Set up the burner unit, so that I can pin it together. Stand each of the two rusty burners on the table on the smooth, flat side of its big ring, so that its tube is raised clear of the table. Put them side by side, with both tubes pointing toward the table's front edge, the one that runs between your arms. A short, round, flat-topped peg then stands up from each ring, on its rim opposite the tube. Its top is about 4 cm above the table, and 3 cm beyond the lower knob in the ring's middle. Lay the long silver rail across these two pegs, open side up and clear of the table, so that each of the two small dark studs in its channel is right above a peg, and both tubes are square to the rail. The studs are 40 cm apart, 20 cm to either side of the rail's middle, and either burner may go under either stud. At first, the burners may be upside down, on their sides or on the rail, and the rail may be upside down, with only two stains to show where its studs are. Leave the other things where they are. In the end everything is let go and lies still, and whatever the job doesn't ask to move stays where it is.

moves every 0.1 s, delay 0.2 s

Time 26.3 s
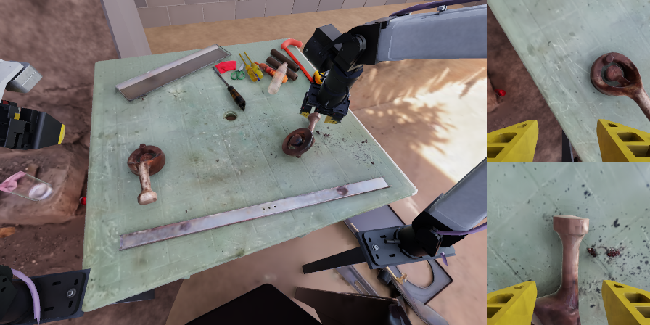C558 R556604355508596526595501468051 L412578312516585550598494479046

L494479513511499504500
L494479513511499504500
L495481512510499503500
L496484511508499503500
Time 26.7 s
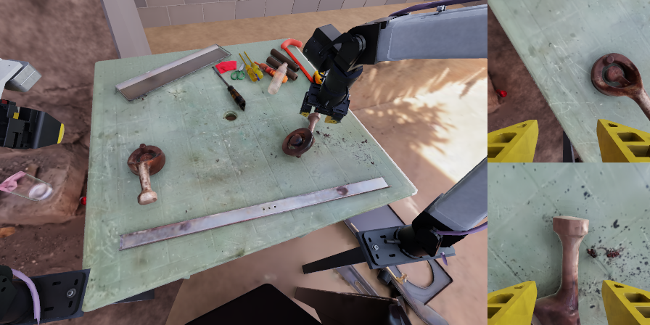C558 R556604355508596526595500468051 L412577313515584551598495479046

L496485511508499503500
L496485511508499503500
L496486510507499503500
L497486510507499503500
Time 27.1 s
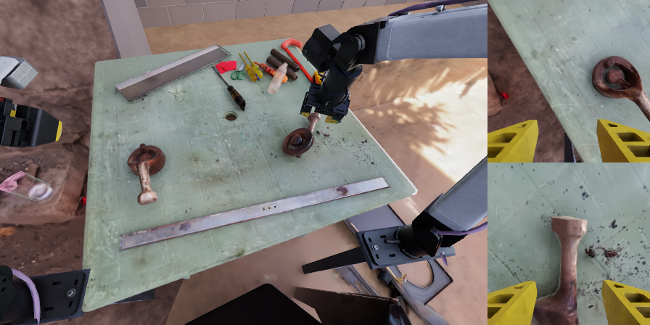C558 R556604355510596526595499468051 L412576313515584552598496479046

L497486510507499502500
L497487510507499502500
L496487510507499502500
L496487510507499502500
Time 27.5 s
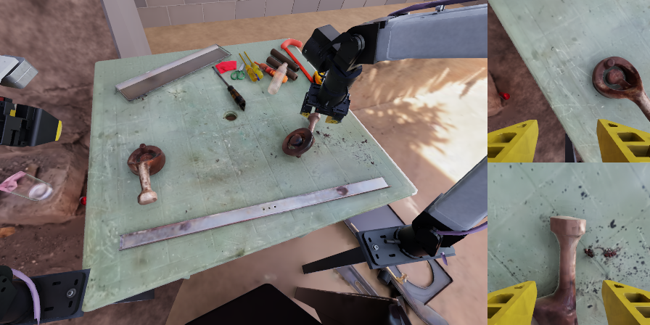C558 R556604355510596526595499468051 L412576313514584553598497479046

L496487510507499502500
L496487510507499502500
L496487510507499503500
L496487510507499503500
L496487510507499503500
L496487510507499502500
R501511504502501503500 L496487510507499502500
R501520507503502505500 L496487510507499502500
R502525507504503506500 L496487510507499502500
R502526505502502505500 L496487510507499502500
R502523507502502505500 L496487510507499503500
R501520508501502504500 L496487510507499503500
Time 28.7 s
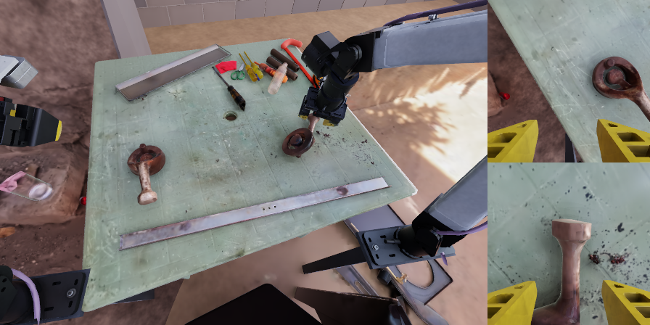C558 R556608356508595529595501468051 L412576313514584553598497479046

R501518505500501504500 L496487510507499502500
R501516503500501503500 L496487510507499502500
R502515501499501503500 L496487510507499502500
R503515501 L496487510507499503500
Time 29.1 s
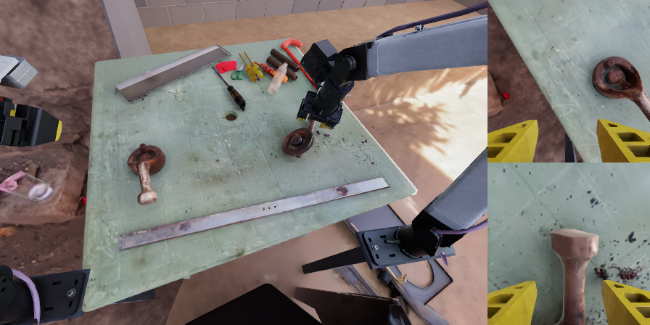C558 R556613359507595531594504467051 L412576313514584553598497479046

R503516501 L496487510507499503500
R504515499 L496487510507499502500
R503512498 L496487510507499502500
R503509497 L496487510507499502500
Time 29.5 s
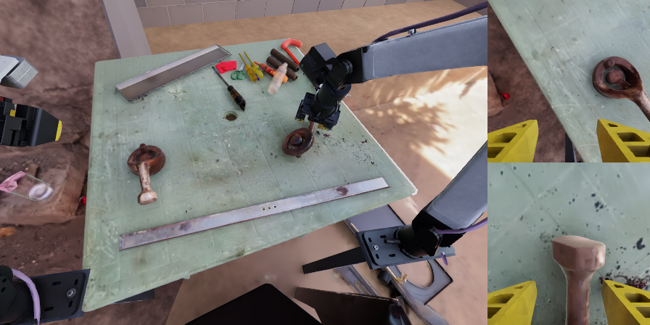C558 R556615360506595531594505466051 L412576313514584553598497478046

R503508497 L496487510507499502500
R504508496 L496487510507499503500
R504508496 L496487510507499503500
R504508496 L496487510507499502500
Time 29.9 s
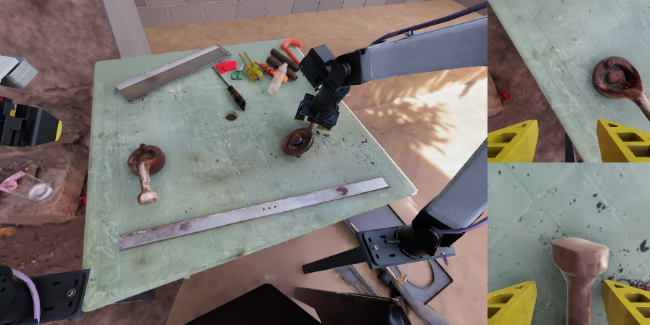C558 R555616361506595531594505466051 L412576313514584553598497478046

R504508496 L496487510507499502500
R504508496 L496487510507499502500
R504508496 L496487510507499503500
R504508495 L496487510507499503500
R504508495 L496487510507499502500
R503506496 L496487510507499502500
R502504498 L496487510507499502500
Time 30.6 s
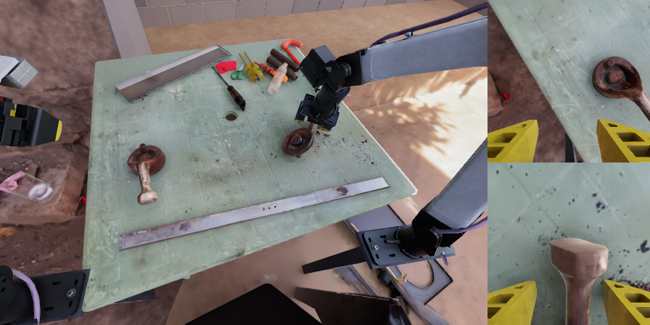C558 R556617360506595531594505465051 L412576313514584553598497478046

R501504498 L496487510507499502500
R501504498 L496488510507499503500
R502504498 L496487510507499503500
R502504498 L496487510507499502500
R502504498 L496487510507499502500
R502504498 L496487510507499502500
R502504498 L496487510507499502500
R502503498 L496487510507499502500
R501503498 L496487510507499502500
R500501499 L496487510507499503500
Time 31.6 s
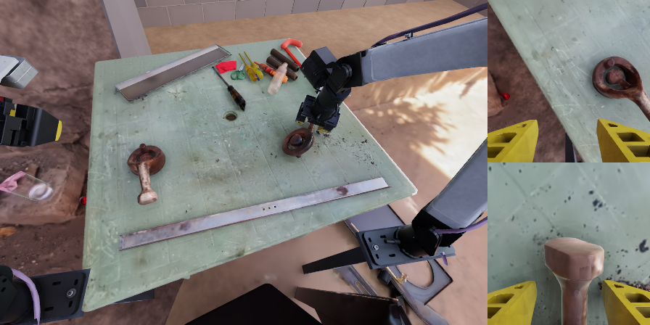C558 R556617360505595530594506465051 L412576313514584553598497478046

L496487510507499503500
L497488509507499502500
L497490508506499502500
L497491507505499502500
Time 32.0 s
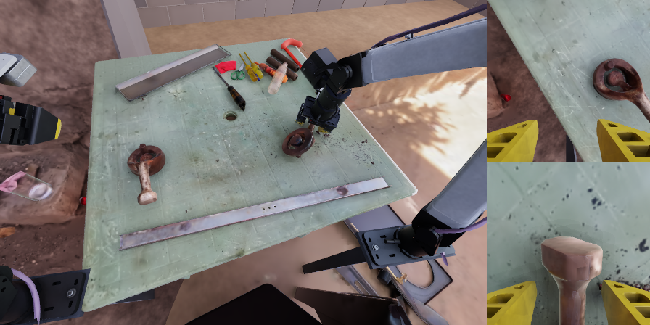C558 R557618360505595530594506466051 L412575314514583554598497478046

L497491507505499502500
R500500499500500500460 L497491507505499501510
R500500499500500500460 L498491507505499501510
R500500500500500500469 L498491507505499501506
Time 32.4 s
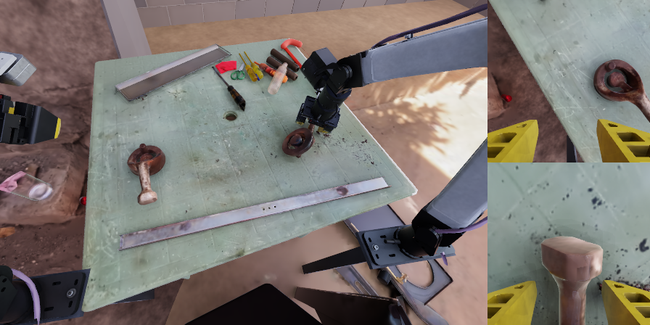C558 R557618360505595529594506466041 L412575314514583554598498479048

R500500500501500500480 L498491507505499501500
R500500500501500500480 L497491507505499501500
R500500500501500500480 L497491507505499501500
L497491507505499502500
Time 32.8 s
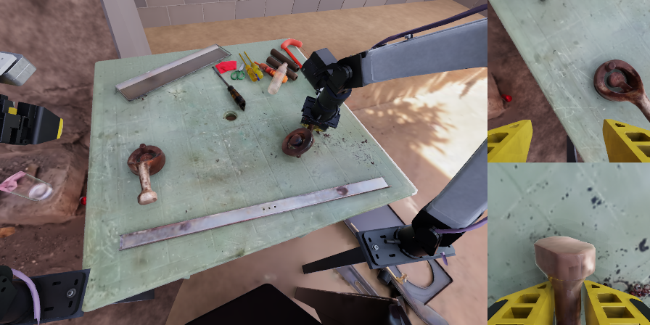C558 R557618360505595529594506466021 L412575314514583554598498479055

L498491507505499502500
L497491507505499502500
L498491507505499501500
L498491507505499501500
L498491507505499501500
R499486499 L498491507505499501500
R499472499501499500490 L498491507505499501500
R496463498502495501490 L498492506504499501500
R491453499504491503490 L498493504503500501500
R484450500507485506490 L499496502
R477451501509481508490 L499498501
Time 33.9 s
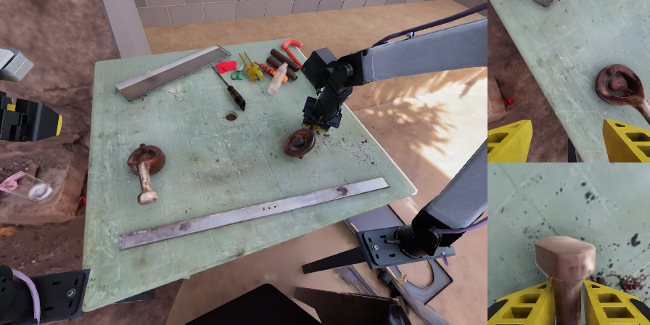C558 R558617358506596527595503468021 L411573315513581557598499479055

R473456500510477509490
R470461497510474509490
R469465496511472509490
R469467495511472510490
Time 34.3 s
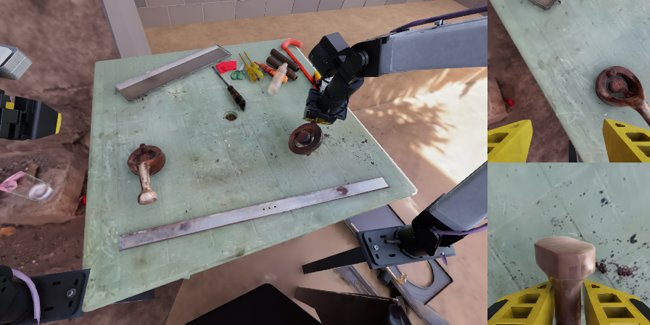C558 R554608357498595531598508483021 L411573316513581557598499479055

R469468495512472510490
R468467496514471510490
R467466496516471510490
R466466497517471510490
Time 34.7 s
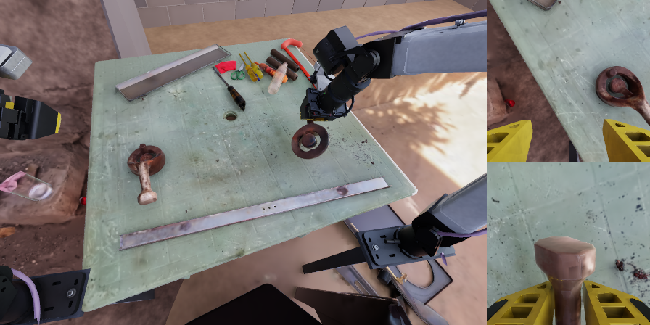C558 R549604354485593534599513509021 L411573316513581557598500478055

R466465498517472510490
R466465498518472511490
R466465498518472511490
R466464497519472511490
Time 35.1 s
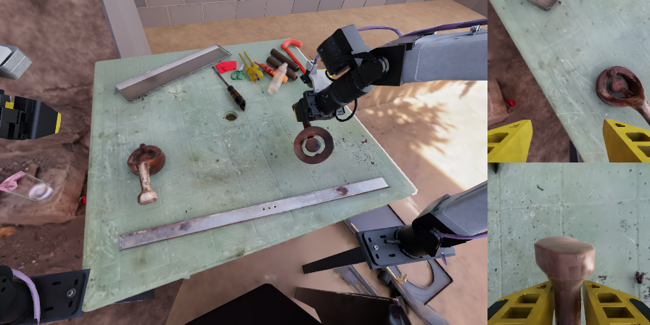C558 R542601351470588536591515539021 L411572316513581557598500478055

R465463497520472511490
R465463496521473511490
R466462496522473511490
R466462496523473512490
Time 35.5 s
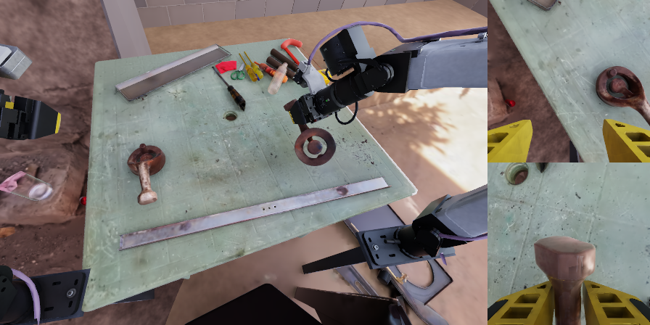C558 R538599349459583537580514559021 L411572316513581557598500478055

R466461497524473512490
R466460496524474512490
R465459496525474512490
R465458495525474513490
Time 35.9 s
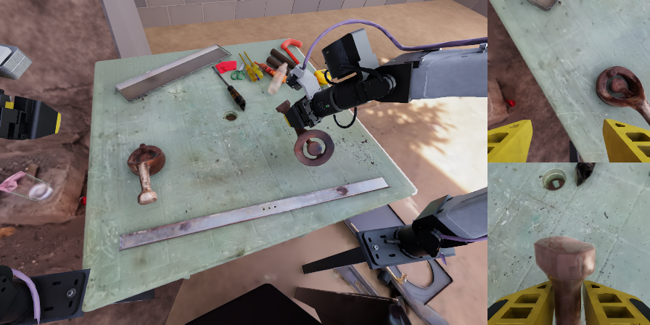C558 R531597347446576536561506579021 L411572316513581557598500478055

R466458495526474513490
R467457495526475513490
R467457494527475513490
R467457494528475513490
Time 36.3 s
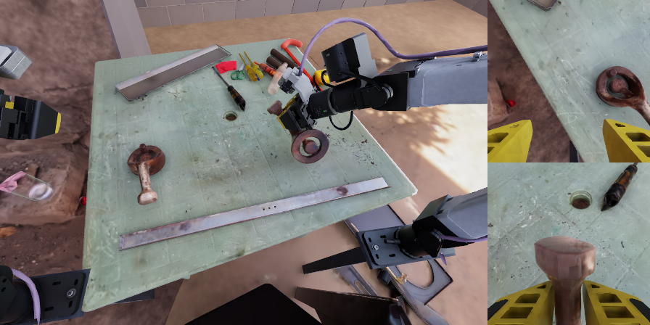C558 R526595345435568533541495591021 L411572316513581557598500478055

R467458494529476513490
R467459493529476513490
R468460493529476513490 L513501503497501492500
R468462493528476513490 L525502507494502485500
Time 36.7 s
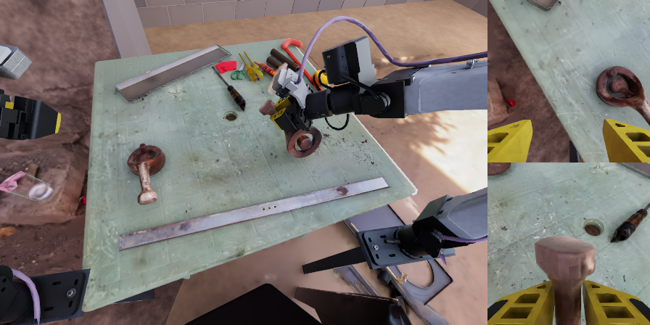C558 R521592343426559531525481595021 L411572316513581557598500478055

R469465493528477513490 L535504511491503479500
R469468491528477512490 L543507511489504475500
R470468490529478512490 L546507510488504472500
R470467490530479513490 L547504509489504471500
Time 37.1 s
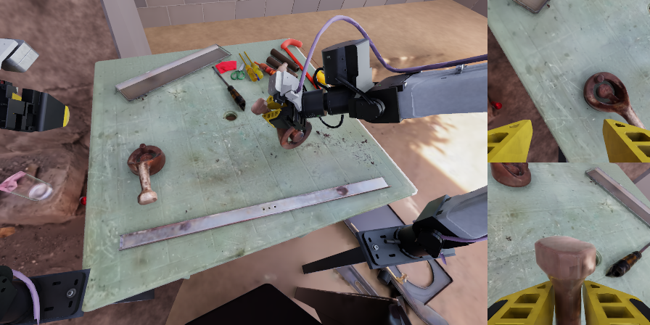C558 R515589342417549526507463592021 L416572319522581554597489478055

R471466490531479514490 L547502510489504470500
R471466490531479514490 L548501510488504470500
R472465490532479514490 L548500511488504470500
R472464489532480514490 L548499511488505470500
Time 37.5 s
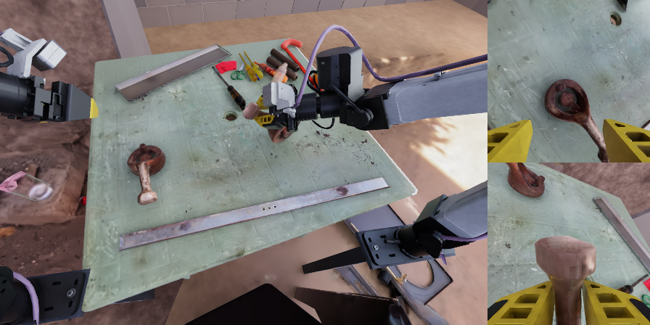C558 R509589340411540520494445583021 L428574323544578546590463477055

R472463489533480515490 L548499510488505470500
R472463489533481516490 L548498510488505470500
R473462490533481516490 L548498510488505470500
R473461490534482517490 L547499509488505470500
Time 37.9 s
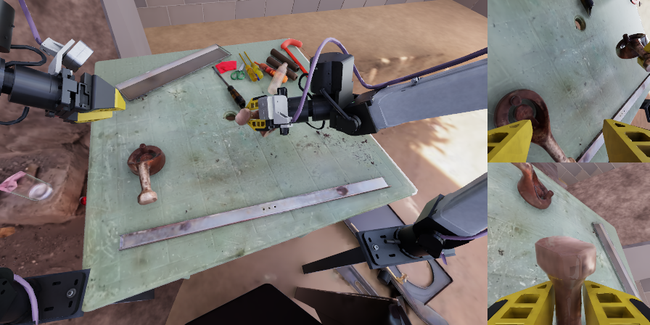C558 R503589337406531511484426566021 L442575328566566536574436480055

R472458490535482518490 L545501508487505470500
R471456491536482519490 L544503506486506471500
R471454491537483520490 L544504506486506471500
R473454491537483520490 L544503507486507471500
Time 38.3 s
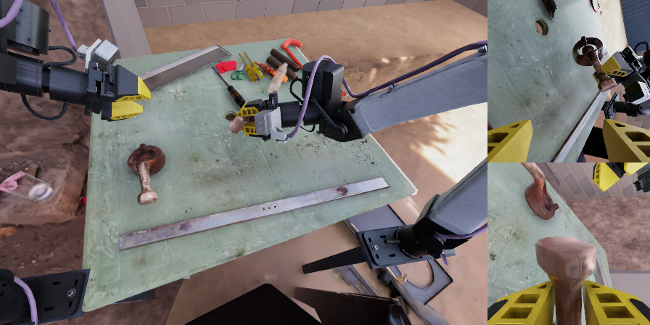C558 R499590335403525504480415549021 L453574332581550530556419483055

R479456492530487517490 L531502503489505478500
R482458492527488516490 L527500503491505480500
R484460493524490515490 L524498502492505481500
R483462494523490515490 L526501501492505481500
